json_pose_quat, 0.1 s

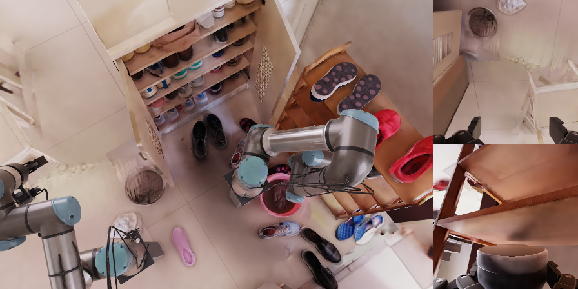R -236 -763 660, -53 -74 -41, 83 -54 -10, 80. L 379 356 986, 47 -1 -88, 2 100 0, 87. Camera -148 -45 1979, 25 -16 -95, -53 -85 0
{"right": {"position": [-0.236, -0.763, 0.660], "rotation": [0.221, 0.724, 0.423, -0.497], "gripper": 0.080}, "left": {"position": [0.379, 0.356, 0.986], "rotation": [0.241, 0.012, 0.970, -0.001], "gripper": 0.087}}

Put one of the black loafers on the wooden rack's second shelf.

{"right": {"position": [-0.279, -0.787, 0.639], "rotation": [0.300, 0.687, 0.453, -0.483], "gripper": 0.041}}
